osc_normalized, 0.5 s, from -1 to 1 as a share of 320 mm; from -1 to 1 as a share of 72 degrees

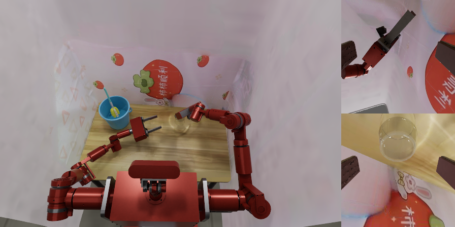R 612 -134 131, 43 27 -86, -53 85 0, 94. L 523 31 154, 34 -93 13, 93 31 -19, 94. Camera -159 -37 1264, 56 -1 -83, 1 -100 2

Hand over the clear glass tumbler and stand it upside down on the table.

[-0.004, -0.001, 0.002, -0.001, 0.000, 0.002, -1.00, 0.000, 0.000, 0.000, 0.000, 0.000, 0.000, -1.00]
